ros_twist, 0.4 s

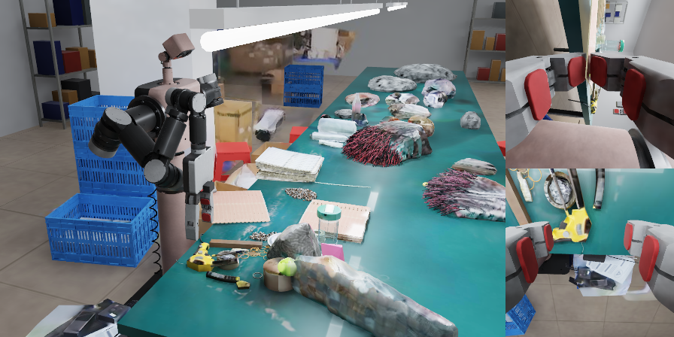R 333 -420 165, -2 1 -100, 2 -100 -1, 106. L 120 138 28, 88 -46 -13, 11 -6 99, 8. Camera 952 -1615 859, -32 88 -34, 94 34 0

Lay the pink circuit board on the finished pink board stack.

right_twist: {linear: {x: 0.000, y: 0.000, z: 0.000}, angular: {x: 0.00, y: 0.00, z: 0.00}}
right_gripper: {position: 0.106}
left_twist: {linear: {x: 0.004, y: -0.001, z: 0.056}, angular: {x: -0.08, y: -0.14, z: 0.01}}
left_gripper: {position: 0.008}
